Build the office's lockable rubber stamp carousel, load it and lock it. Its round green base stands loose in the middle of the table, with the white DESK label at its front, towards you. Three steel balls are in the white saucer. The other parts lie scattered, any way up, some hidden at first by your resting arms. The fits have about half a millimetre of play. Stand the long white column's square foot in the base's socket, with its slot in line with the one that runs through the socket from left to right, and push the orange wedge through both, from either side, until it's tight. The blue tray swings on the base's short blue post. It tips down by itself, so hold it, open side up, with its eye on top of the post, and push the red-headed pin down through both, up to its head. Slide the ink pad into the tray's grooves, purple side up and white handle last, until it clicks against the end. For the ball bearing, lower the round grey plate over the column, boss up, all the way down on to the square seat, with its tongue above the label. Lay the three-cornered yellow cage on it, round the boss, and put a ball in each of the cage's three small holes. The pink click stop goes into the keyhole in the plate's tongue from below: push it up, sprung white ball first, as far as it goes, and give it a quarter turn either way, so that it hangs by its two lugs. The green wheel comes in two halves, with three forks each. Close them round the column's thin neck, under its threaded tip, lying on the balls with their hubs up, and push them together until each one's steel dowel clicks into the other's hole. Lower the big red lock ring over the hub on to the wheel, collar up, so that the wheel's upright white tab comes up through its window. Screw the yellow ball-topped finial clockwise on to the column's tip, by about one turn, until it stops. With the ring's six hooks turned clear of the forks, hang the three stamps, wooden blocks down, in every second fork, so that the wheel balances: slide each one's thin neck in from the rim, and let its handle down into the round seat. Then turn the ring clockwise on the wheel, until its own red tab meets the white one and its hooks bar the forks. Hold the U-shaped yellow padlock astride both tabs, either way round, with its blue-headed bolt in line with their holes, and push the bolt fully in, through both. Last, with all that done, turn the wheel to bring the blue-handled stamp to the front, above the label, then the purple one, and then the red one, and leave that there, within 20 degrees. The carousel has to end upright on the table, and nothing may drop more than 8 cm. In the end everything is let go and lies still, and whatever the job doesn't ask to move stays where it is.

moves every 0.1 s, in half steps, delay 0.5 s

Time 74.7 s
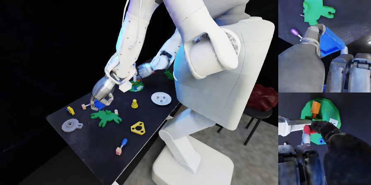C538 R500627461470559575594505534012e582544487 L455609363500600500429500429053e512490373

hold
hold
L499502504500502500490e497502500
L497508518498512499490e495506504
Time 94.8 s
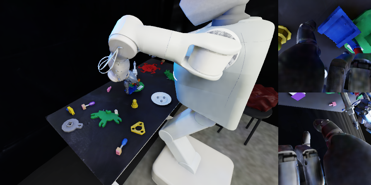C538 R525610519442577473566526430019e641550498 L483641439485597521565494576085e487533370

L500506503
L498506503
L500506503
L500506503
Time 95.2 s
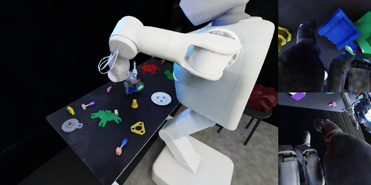C538 R525610519442577473566526430019e641550498 L483642439484597520565495576085e488534371

L500506503e496512495
L500506503e498512493
L497508500
L499506502
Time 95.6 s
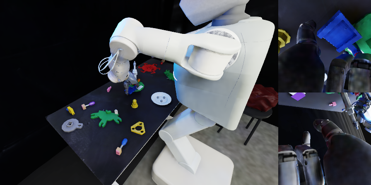C538 R525610519442577473566526430019e641550498 L482643440484597519565495576085e488536371

L502502501500500500495
L502500501500500500495
L499500502500500500489
L499500502500500500489
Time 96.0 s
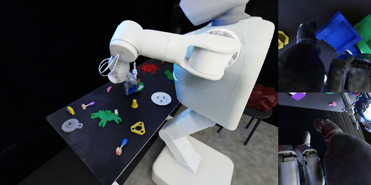C538 R525610519442577473566526430019e641550498 L482645440484597520565495576085e487538371

L502500501501500498489
L502500501501500498489
L500500500500500500489
L500500500500500500489
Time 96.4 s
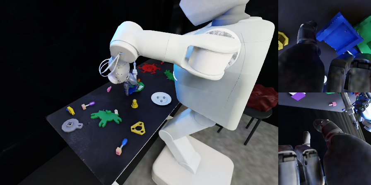C538 R525610519442577473566526430019e641550498 L482645440484597519564495576080e488538371

L500500500502500501489
L500500500502500501495
L500500500500500500495
L500500500500500500495
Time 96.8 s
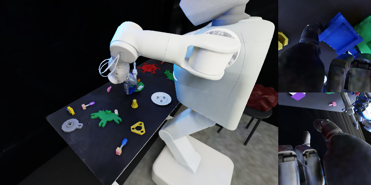C538 R525610519442577473566526430019e641550498 L482645440485597520565495576062e488538371

L500500500500500500505
hold
hold
L506500495500486500500
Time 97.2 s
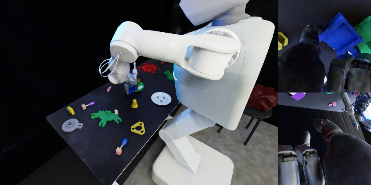C538 R525610519442577473566526430019e641550498 L482645440484597520565495576062e487538371

L514500491500470500500
L515498489500466500500
L514498491500466500500
L516498492500466500500
L516498495497464500500
L516498495496464502500
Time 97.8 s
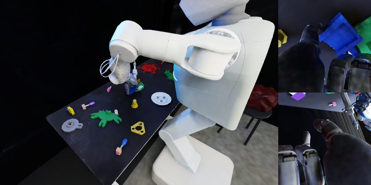C538 R525610519442577473566526430019e641550498 L483645440483597519559495581062e487537370

L518498496498466503500
L517500497499466502500
L517500497500466500500
L518500499500466500500
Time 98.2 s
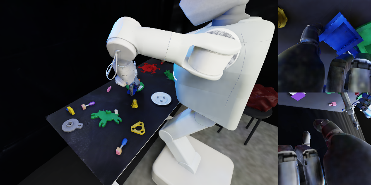C538 R525610519442577473566526430019e641550498 L487645438479597513536495593062e486534366

L517500500500468500500
L510500500500482500500
L509500502499482502500e503500510
L513500502499476502500e502504511
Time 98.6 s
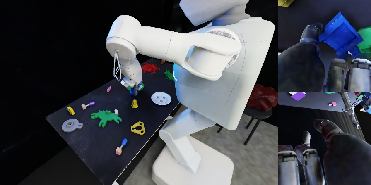C538 R525610519442577473566526430019e641550498 L491645437475597506510497599062e486533365

L513500502500480500500
L510500503500482500500
L510500503500480500500
L510500503500482500500
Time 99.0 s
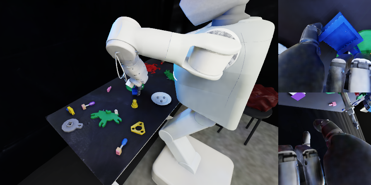C538 R525610519442577473566526430019e641550498 L494645437474597501491497600062e486534365

L509502502500486500500
L508502503500486500500
L508500503500486500500
L508500503500488500500
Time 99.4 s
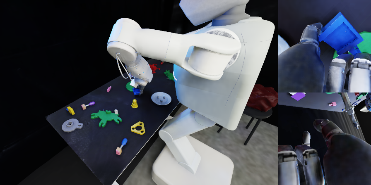C538 R525610519442577473566526430019e641550498 L497645438474596497475497597062e486536367

L506500502499488502500
L506500502499488502500e487634396
L504502501500490500500e495652385
L489506487497482500500e517638403
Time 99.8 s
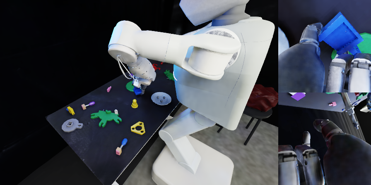C538 R525610519442577473566526430019e641550498 L498645439474596494464496593062e486539367

L496506492497484500500
L507504498498486499500
L507504500498486499500
L507506500498488499500
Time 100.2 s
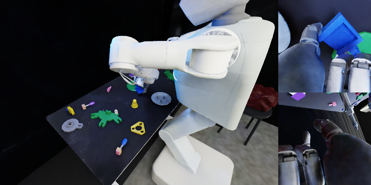C538 R525610519442577473566526430019e641550498 L502644441475597493459496591062e486551361

L507504500498492499500
L506504499e522530491
L504504498e512516494
L502502497
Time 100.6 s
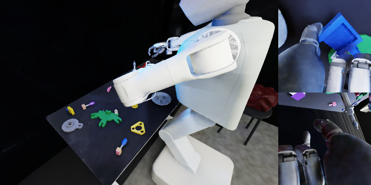C538 R525610519442577473566526430019e641550498 L501644440475596489448496586062e491574347

hold
hold
hold
hold
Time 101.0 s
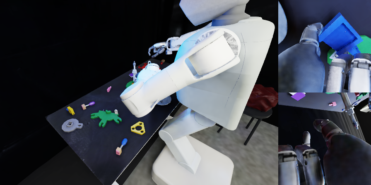C538 R525610519442577473566526430019e641550498 L501645441476596488444496583062e497583345

L503502502500494500500
L505500504500488500500
L506500505500488500500
L506502505500490500500
L506502505500488500500
L506500505500488500500
L506500505500488500500
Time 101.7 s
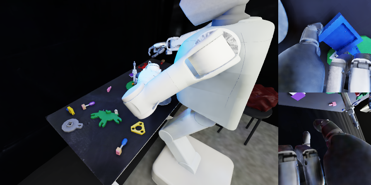C538 R525610519442577473566526430019e641550498 L502645441477596487442497581062e500586344

L506500505502488501500
L503500502502494501500
hold
hold
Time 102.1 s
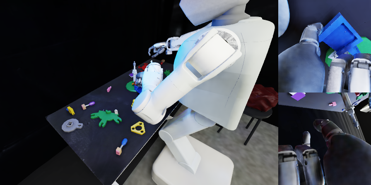C538 R525610519442577473566526430019e641550498 L503645442478596484435497576062e509596345

hold
hold
hold
hold
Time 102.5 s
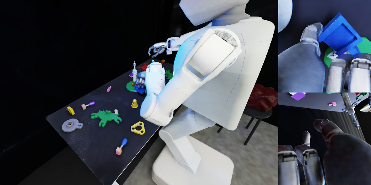C538 R525610519442577473566526430019e641550498 L504645442478596484430496572062e516601346

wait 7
L500500500500500500514
L500500500500500500508
hold
hold
hold
hold
L503488502500500500509
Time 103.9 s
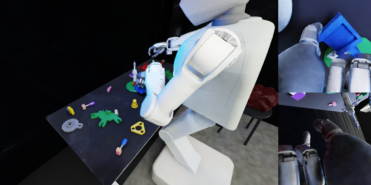C538 R525610519442577473566526430019e641550498 L504645442478596484431496572064e516601346

L505474504500500500509
L509462504501500498505
L511454505
L506472505
L503494502
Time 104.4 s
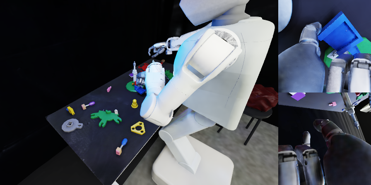C538 R525610519442577473566526430019e641550498 L504644442478596484431496572067e517601346

hold
hold
R458476499498508489513
R420450498496516475513
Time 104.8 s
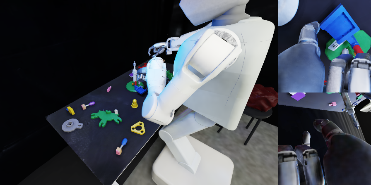C538 R525610519442577473566526430019e641550498 L505637443479596484431496572072e518602347

R443462493498508486507
R485490497
hold
hold
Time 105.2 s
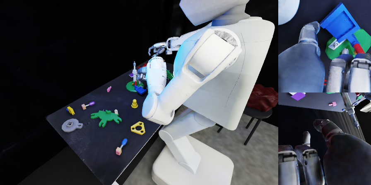C538 R524609520443578474565524428022e640550498 L506636443479596484431496572072e518602347

hold
R496508502500502497500e493502500
R486530505496504495500e474506501
R474558505493504490500e450512503
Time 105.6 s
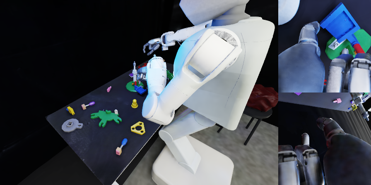C538 R515604519448582476563518425031e634548499 L506636443479596484431496572072e518602347

R462580504491506486500e428518500
R454594501491508481500e412524495
R450598498494508481500e402526488
R445596494496508482500e397528479
R442584492499508484500e398528470
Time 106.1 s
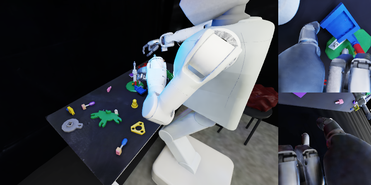C538 R513608520450583475562515423031e629550500 L506636443479596484431496572072e518602347

R442568487502508487500e406526463
R445548487505506489500e418524460
R451532486505504494500e432520460
R461520486505504496500e449514468
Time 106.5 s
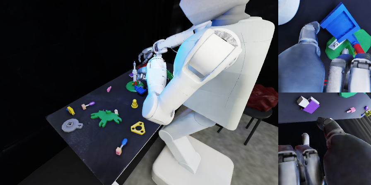C538 R504628522459588474558502419031e611554498 L506636443479596484431496572072e518602347

R474510491e470508480
R490504497e489504492
hold
hold
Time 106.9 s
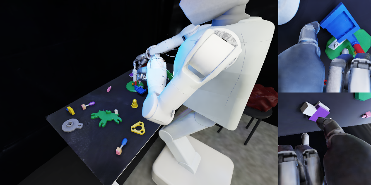C538 R492641520466591478553499415031e593559491 L506636443479596484431496572072e518602347

hold
hold
R501502498
R504504498
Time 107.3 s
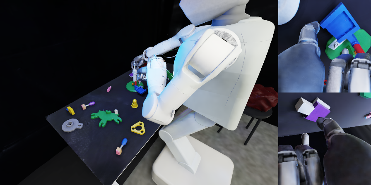C538 R488643519467592480552501415031e587561487 L506636443479596484431496572072e518602347

R506506499
R504506501
R506506499
R506506499
R504506501
R504506501
R504506501
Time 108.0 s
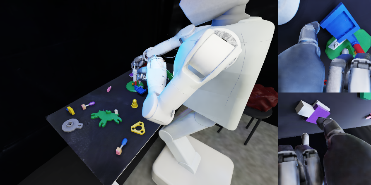C538 R488644518467592480552500415031e587561487 L506636443479596484431496572072e518602347

R506506499
R506506499
R504506501
R504506501
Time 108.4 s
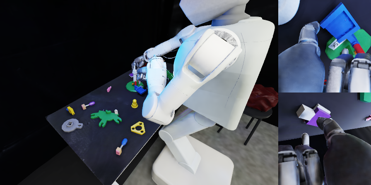C538 R489645518467592480552500415031e588562487 L506636443479596484431496572072e518602347

R503506500
R503506500
R503506500
R503508500
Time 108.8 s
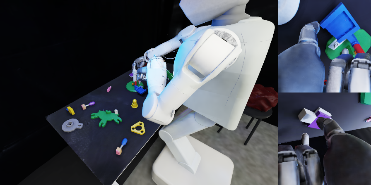C538 R490646518467592480552500415031e588562487 L506636443479596484431496572072e518602347

R503508500
R504506498
R503506500
R502504501
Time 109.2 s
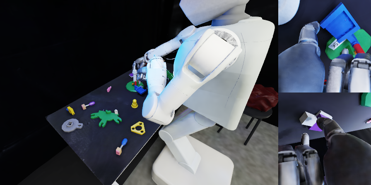C538 R491648518467592480552500415031e589563487 L506636443479596484431496572072e518602347

R498504499
R498506499
R498506496
R497506498
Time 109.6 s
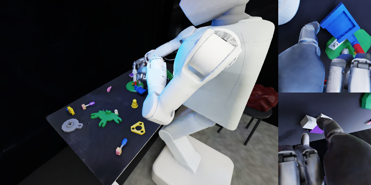C538 R491649518467592480552500415031e589564487 L506636443479596484431496572072e518602347

R498506499
R498506499
R498506499
R497504498
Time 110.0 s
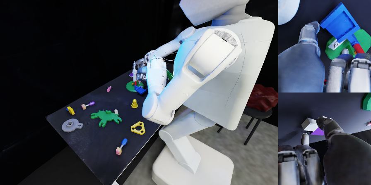C538 R491650517467592480552500415031e588565486 L506636443479596484431496572072e518602347

R498504499
R498504499
R500504500500500500467
R500502500500498500467
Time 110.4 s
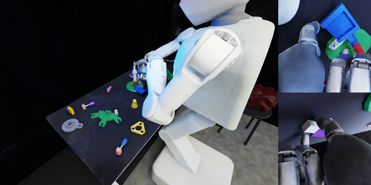C538 R491652517467592480552500415031e588566485 L506636443479596484431496572072e518602347

R500500500500500500486
R501500498500500500486
R501500498500500500486
hold
